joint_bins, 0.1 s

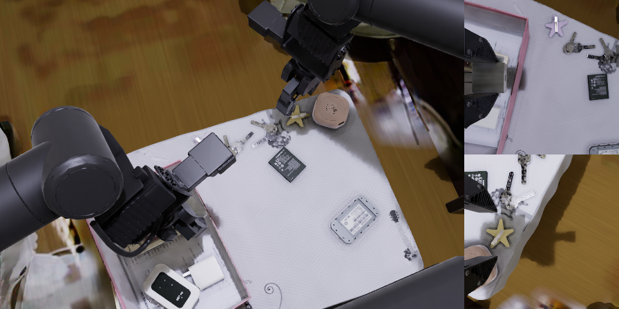R joints -75 -26 91 -60 -101 71 -20, 484 -183 78, 0 0 -100, 49 -87 0, 59. L joints -70 44 -84 -120 104 76 36, 305 87 156, 7 -19 -98, -91 -41 1, 40. Camera 159 55 905, 29 -9 -95, -29 -96 0

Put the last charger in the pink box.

128 128 128 128 128 128 128 140 122 137 120 120 102 124 99 54
